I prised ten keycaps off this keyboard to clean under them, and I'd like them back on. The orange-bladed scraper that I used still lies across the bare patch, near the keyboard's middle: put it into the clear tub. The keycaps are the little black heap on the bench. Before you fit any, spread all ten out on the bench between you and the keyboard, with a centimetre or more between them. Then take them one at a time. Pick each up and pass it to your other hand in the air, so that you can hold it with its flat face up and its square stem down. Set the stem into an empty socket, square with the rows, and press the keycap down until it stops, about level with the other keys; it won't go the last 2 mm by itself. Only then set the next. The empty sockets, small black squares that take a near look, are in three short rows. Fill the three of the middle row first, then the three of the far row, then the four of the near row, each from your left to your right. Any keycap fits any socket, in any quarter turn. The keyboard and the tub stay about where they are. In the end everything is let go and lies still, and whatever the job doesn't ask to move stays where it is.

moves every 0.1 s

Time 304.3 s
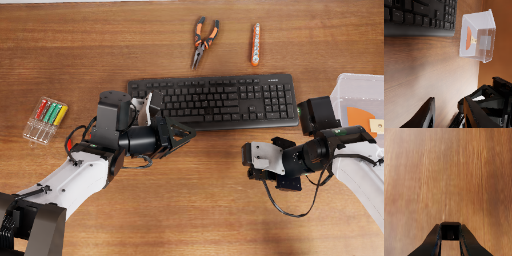C569 R534703298438579499498500600016 L504695318587542523543410503026

R467466493500497532500 L496464465499506472500
R468466491499498532500 L494464460498508474500
R471467490498498529500 L492463455497512478500
R474468488496498527500 L491463450496515482500
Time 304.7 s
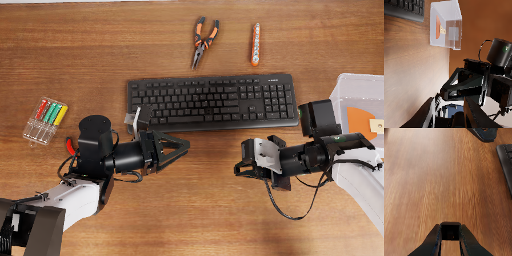C569 R525696298418557500498497600016 L501689308597516520516401503026

R478471489496498524500 L491464453499516485500
R476471487495498525500 L497466458502516487500
R474469486495497527500 L503471462501515489500
R473468483492496528500 L511480472499512493500
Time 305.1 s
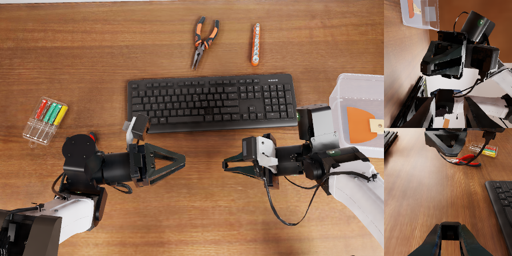C569 R518689299406535504500488599016 L500680299600502510503400497026

R476470480487496527500 L516491481494508497500
R484479478483495519500 L515493487496505499500
R488486478477495513500 L508491491501503499500
R488489484482495510500 L503490495503501499500
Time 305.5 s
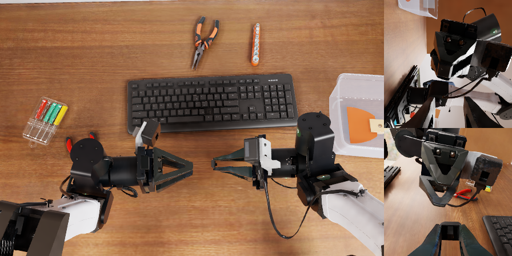C569 R512681297401513502500487599016 L504681296600502504502400505026

R488493487484496508500 L502490495504501499500
R490499488483496505500 L502490495505501499500
R490499490485497504500 L502490495506501499500
R491499491488497504500 L502490496505500499500
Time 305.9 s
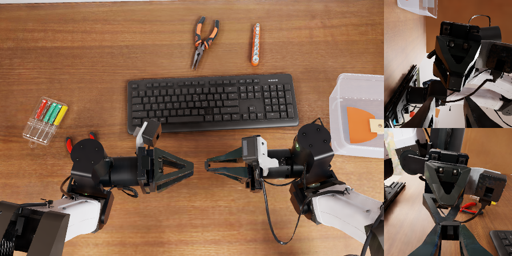C569 R509678296400504499499492600016 L504680295600502503501400504026

R491499493489498504500 L501492497504500499500
R492501494489499503500 L500495498503500499500
R494502496490499501500 L500498499
R496503497492500500500
